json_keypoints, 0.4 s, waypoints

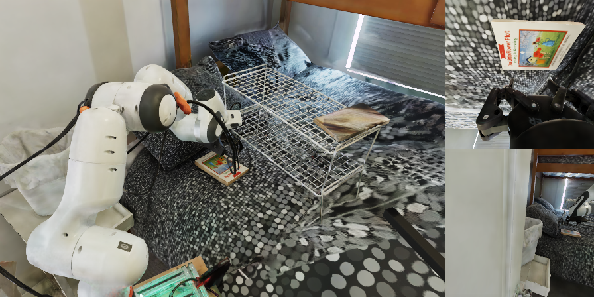R 587 453 91, 37 15 -92, -34 94 2, 88. Camera 67 -483 923, 36 70 -61, 89 -46 0
{"arm": {"points": [542.4, 434.7, 201.1, 605.3, 402.1, 90.2, 568.1, 503.7, 92.0]}}

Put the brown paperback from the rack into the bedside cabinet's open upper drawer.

{"arm": {"points": [563.9, 445.4, 177.9, 626.6, 413.5, 66.7, 590.0, 515.2, 69.4]}}
